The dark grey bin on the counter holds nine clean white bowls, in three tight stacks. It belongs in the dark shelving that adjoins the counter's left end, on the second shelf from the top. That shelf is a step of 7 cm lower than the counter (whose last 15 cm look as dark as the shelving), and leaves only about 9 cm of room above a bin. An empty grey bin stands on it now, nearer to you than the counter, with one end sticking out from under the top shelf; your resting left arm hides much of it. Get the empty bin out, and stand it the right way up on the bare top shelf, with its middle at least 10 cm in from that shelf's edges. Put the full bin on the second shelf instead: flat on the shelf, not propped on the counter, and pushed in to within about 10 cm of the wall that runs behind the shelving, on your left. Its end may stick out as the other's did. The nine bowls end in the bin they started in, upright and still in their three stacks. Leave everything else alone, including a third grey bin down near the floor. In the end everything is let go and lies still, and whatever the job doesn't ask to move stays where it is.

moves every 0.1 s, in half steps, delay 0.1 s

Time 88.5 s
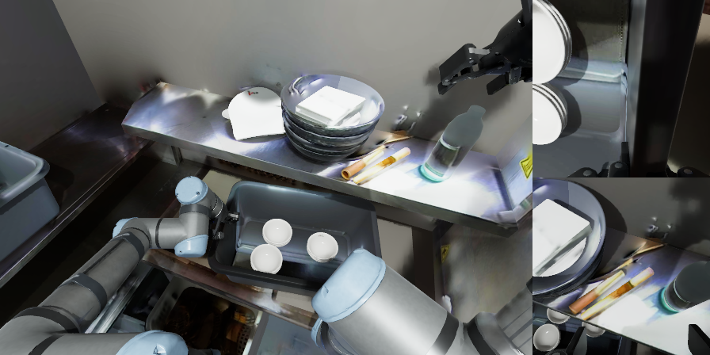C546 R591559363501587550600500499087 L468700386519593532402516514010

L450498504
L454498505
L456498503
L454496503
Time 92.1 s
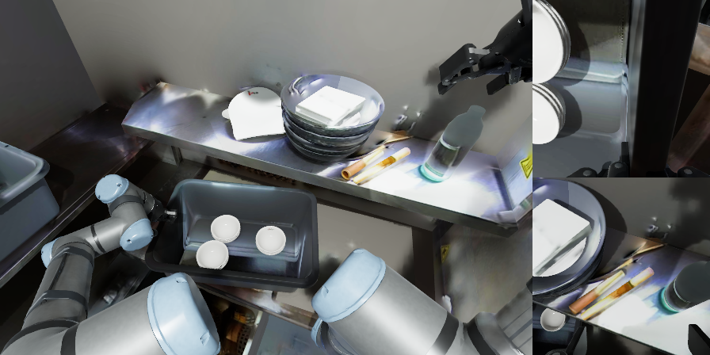C546 R591559363501587550600500499087 L416700387517593533402516507010

L452496501
L450496502500498500490
L450496502
L450498502
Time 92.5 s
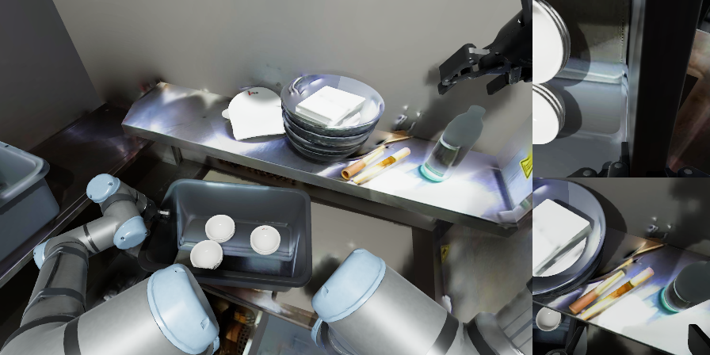C546 R591559363501587550600500499087 L410700387517593532401516506010

L448498502502498500490
L454498503
L452496503
L452496503
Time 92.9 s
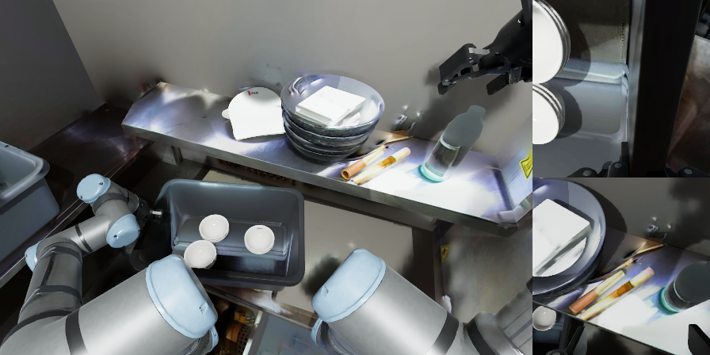C546 R591559363501587550600500499087 L405700387517593533401516506010

L452496503502498502490
L450496504
L450496502
L448496502
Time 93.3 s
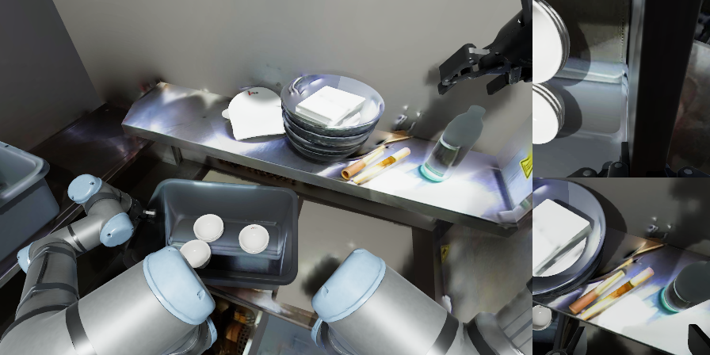C546 R591559363501587550600500499087 L399700387517593533401516505010

L450496502500498500490
L454498503
L456498503
L460498502
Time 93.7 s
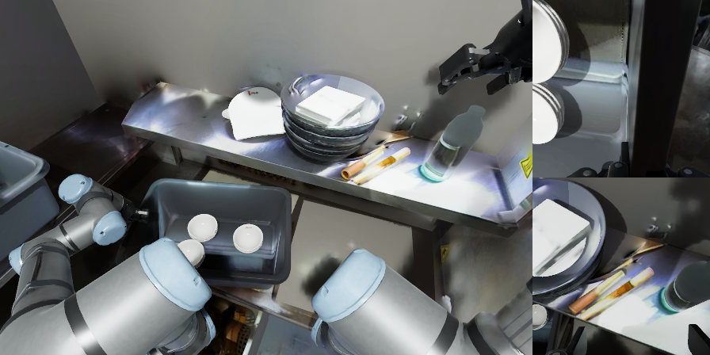C546 R591559363501587550600500499087 L393700387516593533401516504010

L462498502
L464496502
L468496502502498500490
L470496503
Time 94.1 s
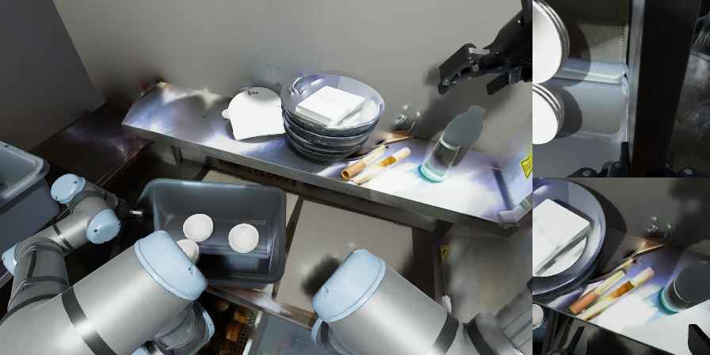C546 R591559363501587550600500499087 L389700387516593533401516504010

L474498503
L476498503
L478498502
L480496502
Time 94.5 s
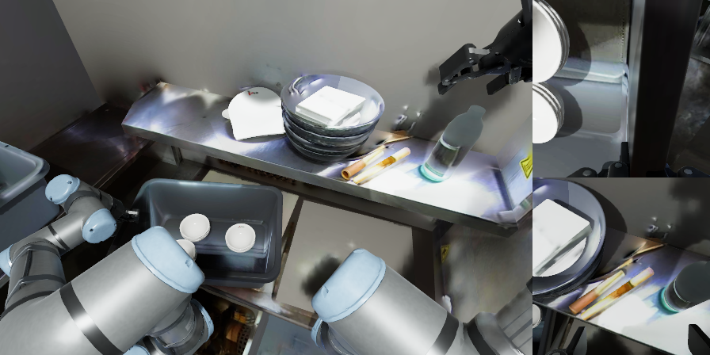C546 R591559363501587550600500499087 L386700387516593533401516504010

L482496502
L484496502
L484496504
L486498504
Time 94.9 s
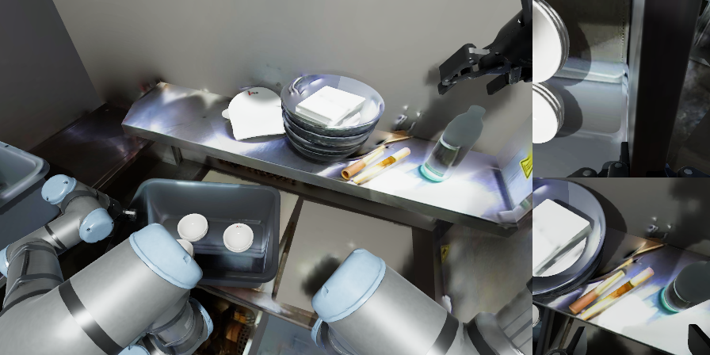C546 R591559363501587550600500499087 L384700387516593533401516503010

L486498504
L488498503
L488498503
L490498503
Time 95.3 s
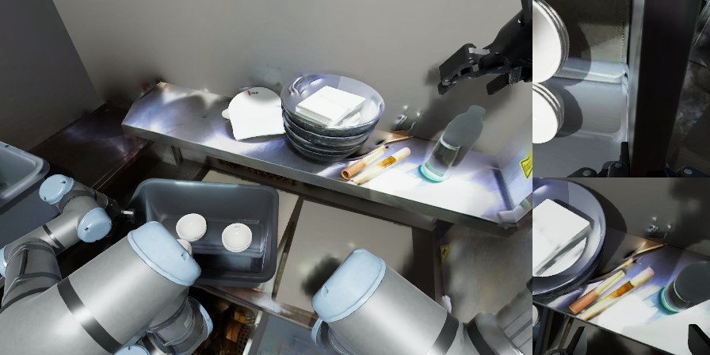C546 R591559363501587550600500499087 L383700387517593533401516503010

L490496501
L490496501
L490496501
L490498503
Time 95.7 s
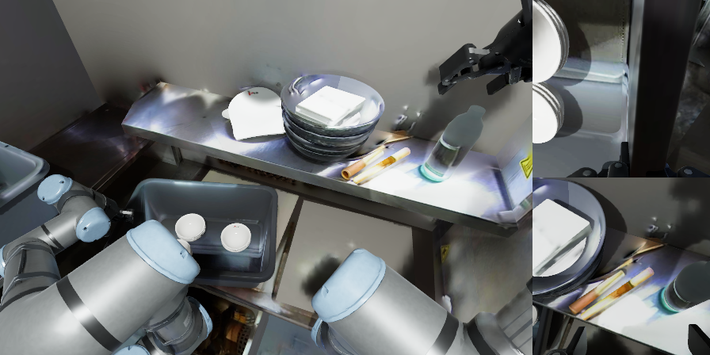C546 R591559363501587550600500499087 L382700387516593534401516503010

L490498503500498502490
L490498503
L490498503
L490498503
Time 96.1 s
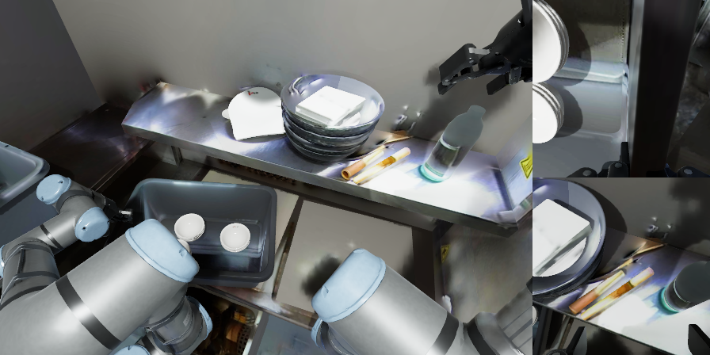C546 R591559363501587550600500499087 L381700387516593533401516503010

L492498503
L494496503
L496496502
L496496502
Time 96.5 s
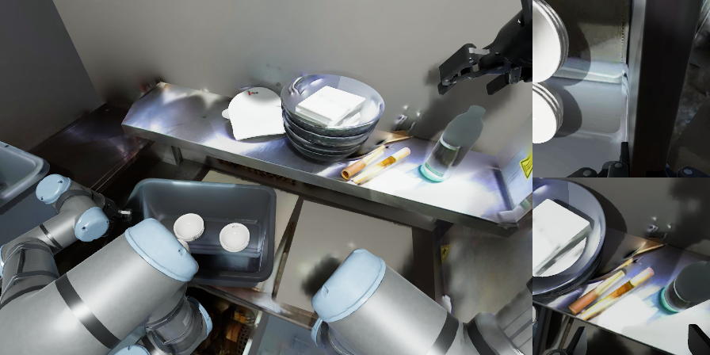C546 R591559363501587550600500499087 L381700387516593533401516503010

hold
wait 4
L500496498500500500540
L500492496500500500540
L497482492500500500540
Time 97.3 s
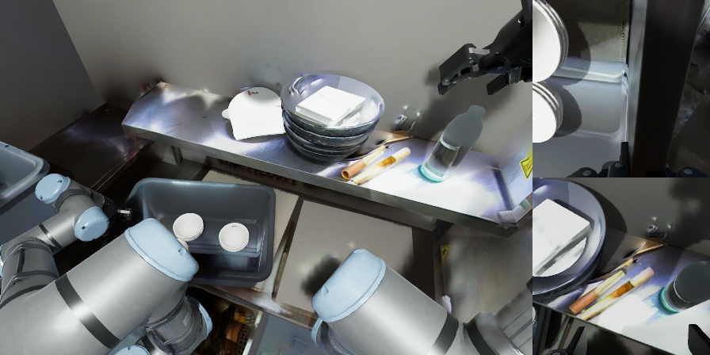C546 R591559363501587550600500499087 L380699387515593534401515503010

L497472488500500500540
L498466484500500498540
L498462482500500498533
L498466482500500498519
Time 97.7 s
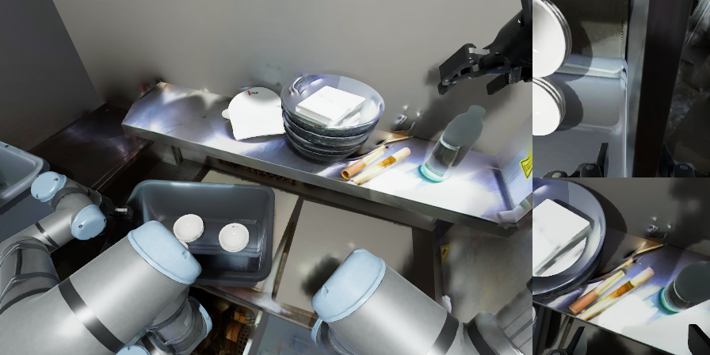C546 R591559363501587550600500499087 L379695386515593534401515502050

L498464482498502498513
L498464482498502498510
L496462482
L496460480
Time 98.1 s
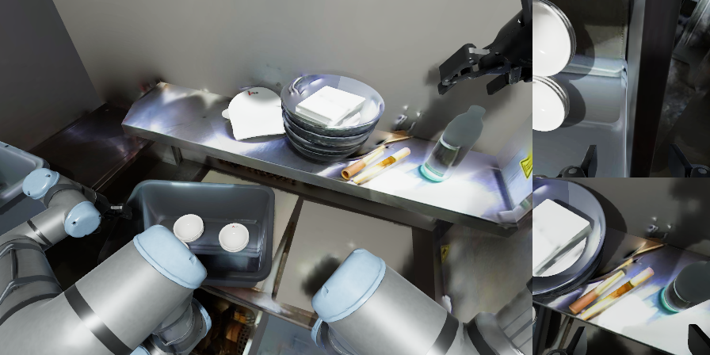C546 R591559363501587550600500499087 L378690384515593534401515503063

L496464482
L498476486
L501486490
L503494494
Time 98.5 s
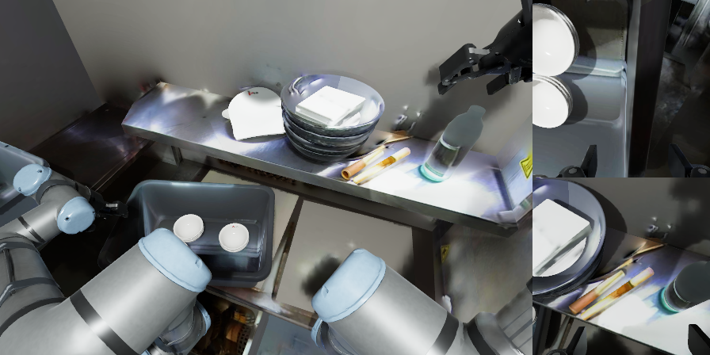C546 R591559363501587550600500499087 L378686383515593534401515503063

L504498496
L504502498
L504502498
L504504498
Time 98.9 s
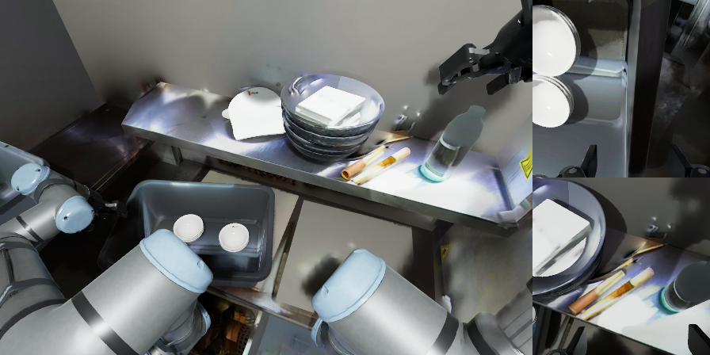C546 R591559363501587550600500499087 L378686382516593534401516503063

L502504498
L502504498
L502504498
L502504498
L504504498
L504504498
L508504501
L525504507496500500500
L550506519492502501500
L582508531488502501500
L617510541482504502500
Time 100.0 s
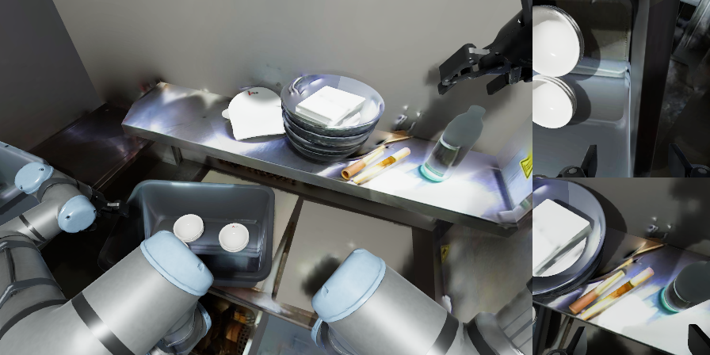C546 R591559363501587550600500499087 L381686383516593532401516503063

L650512548480506504500
L683512550477506509500
L713512549475506513500
L738510542476506517500
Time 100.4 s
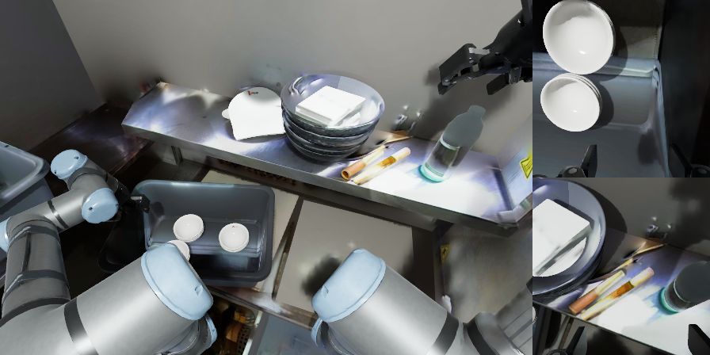C546 R591559363501587550600500499087 L400687389514596523401514504063

L759508531478506521500
L703506520486504516500
L714504508490504519500
L727500495492504521500
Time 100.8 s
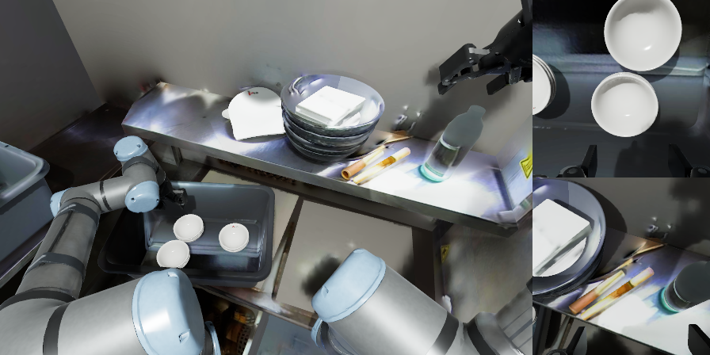C546 R591559363501587550600500499087 L428688393508599515400507505063

L751498480497504525500
L703498479498502520500
L713496464502502520500
L718494451508502521500
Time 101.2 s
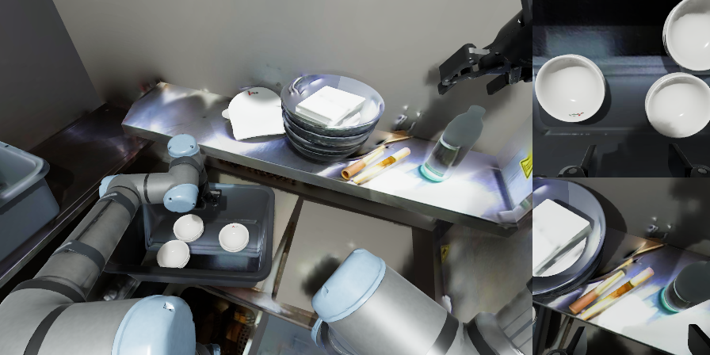C546 R591559363501587550600500499087 L454688391499599513400498506063

L732490436512504521500
L737488421516504520500
L728486412518504516500
L707486408518504514500
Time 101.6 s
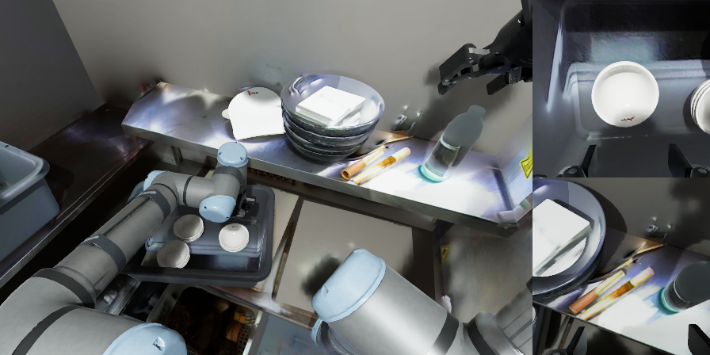C546 R591559363501587550600500499087 L482686384491598518401489507063

L679488412517504510500
L644490421515502506500
L604492440513502505500
L566496460508502503500
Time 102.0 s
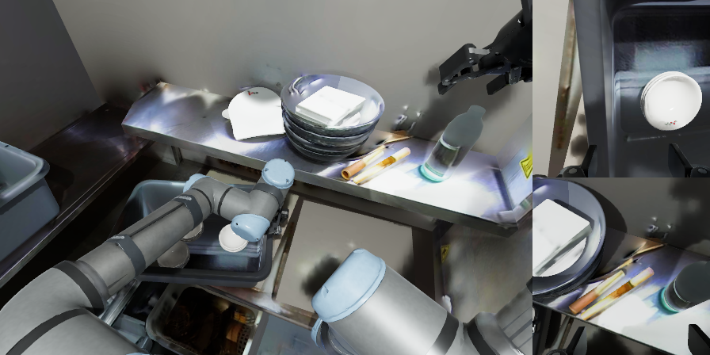C546 R591559363501587550600500499087 L502685374487596525401485508063

L538498478
L521500488
L509500495
L506502497
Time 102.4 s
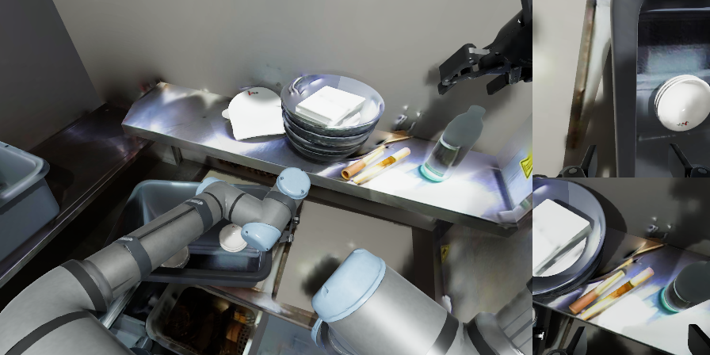C546 R591559363501587550600500499087 L506684371487595527402484508063

hold
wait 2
L499528512
L490584535
L480638555500498500500
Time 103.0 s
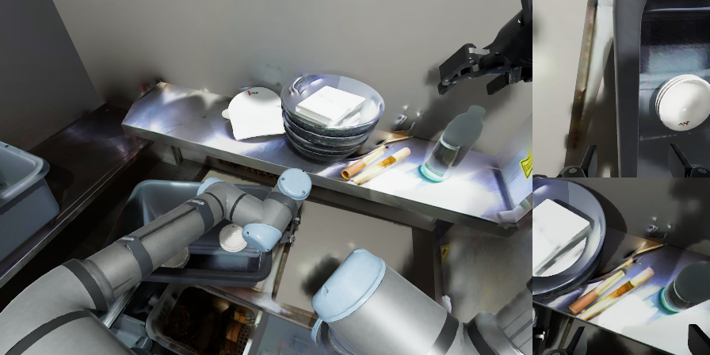C546 R591559363501587550600500499087 L507686372487595527402484508063

L472652557
L477622543
L483582526
L489546513
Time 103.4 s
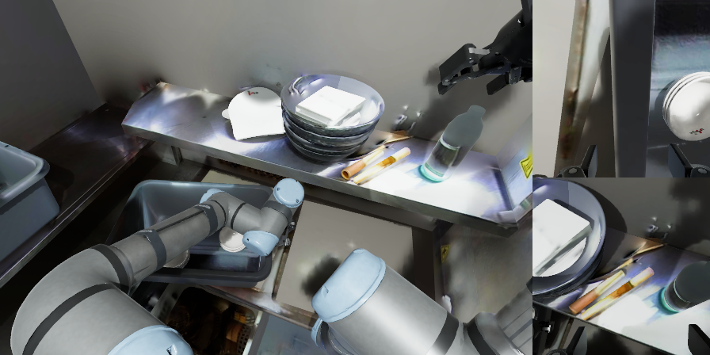C546 R591559363501587550600500499087 L504702378487595527402484507063

L493524507
L496512502
L496506500
hold
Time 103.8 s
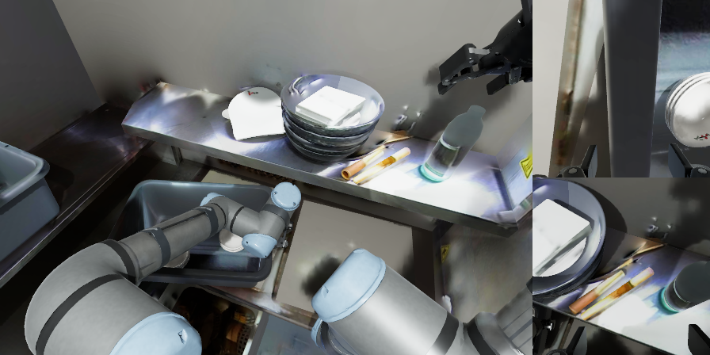C546 R591559363501587550600500499087 L504705379487595527402484507063

hold
hold
hold
L500498498500500500460
L500496498500500500460
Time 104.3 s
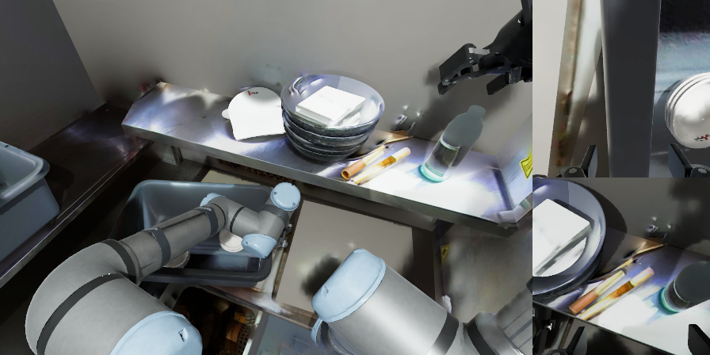C546 R591559363501587550600500499087 L503705379487595527402484507063

L502496498500500500460
L502496498
L502494498500500500460
L502494500500500500460
